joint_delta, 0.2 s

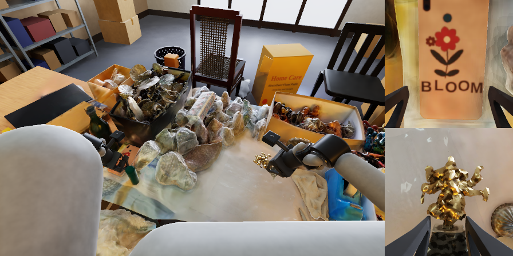R joints 9 54 -9 -130 12 61 -31, 444 -222 106, 32 27 -91, 67 -74 2, 38. L joints -7 38 -7 -81 2 47 -38, 516 379 29, 32 -13 -94, -39 -92 -1, 89. Torso joints 720. Base. Camera 65 61 695, 70 1 -72, 0 -100 -1

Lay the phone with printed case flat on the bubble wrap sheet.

R500500500500500500500462 L497491499520492487500501
